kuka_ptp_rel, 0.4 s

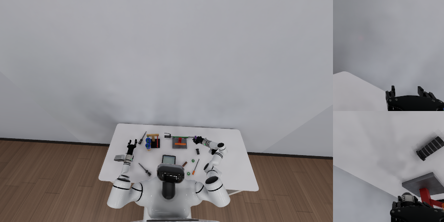R joints 35 113 -28 -49 38 75 89, 489 -278 107, 59 44 -68, -67 74 -10, 30. L joints -20 -118 3 1 -97 -77 135, 455 318 145, 99 -11 3, -11 -89 45, 59. Camera -102 11 1281, 63 -1 -78, -1 -100 0

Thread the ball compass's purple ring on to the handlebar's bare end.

R: PTP_REL {A1 0.06, A2 2.13, A3 -0.54, A4 -2.75, A5 -0.90, A6 -0.01, A7 1.49}
R: GRIP(0.0)
